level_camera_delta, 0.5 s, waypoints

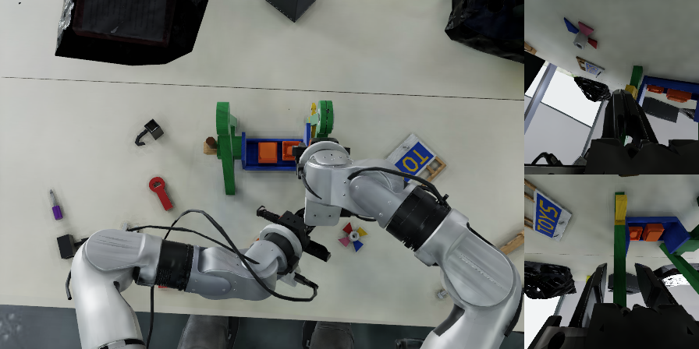R 85 712 213, 2 87 48, -100 1 1, 38. L 83 772 130, 54 58 61, -84 32 44, 0. Camera 834, 0 97 24, 100 0 0

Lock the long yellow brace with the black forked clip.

R495447474500503513490 L500500500500500500500
